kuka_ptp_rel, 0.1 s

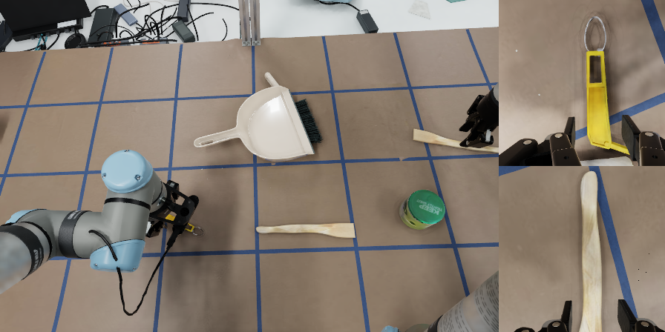R joints 60 -62 101 -130 -90 75, 592 -564 47, 0 0 -100, -96 27 0, 45. L joints -94 -100 -134 -35 93 112, 401 225 35, 3 8 -100, -91 42 1, 46. Camera 178 -17 824, 41 4 -91, -2 -100 -5

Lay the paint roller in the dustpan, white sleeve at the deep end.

R: GRIP(44.6)
L: PTP_REL {A1 -0.02, A2 0.06, A3 0.01, A4 -0.07, A5 0.00, A6 -0.02}
L: GRIP(45.3)
